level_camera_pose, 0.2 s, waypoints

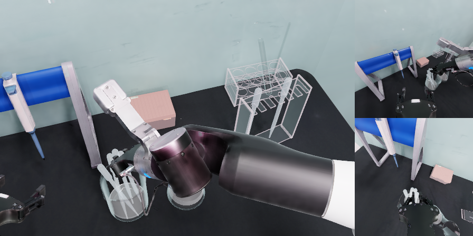R -108 647 403, -45 74 50, 75 0 66, 16. L -265 575 296, 22 51 83, 97 0 -26, 68. Camera 799, 0 79 61, 100 0 0
R473662351455574550575500566016 L434644324522551583597500474068

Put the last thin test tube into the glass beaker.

R473661351455574551575500566016 L434644324522551583597500475069
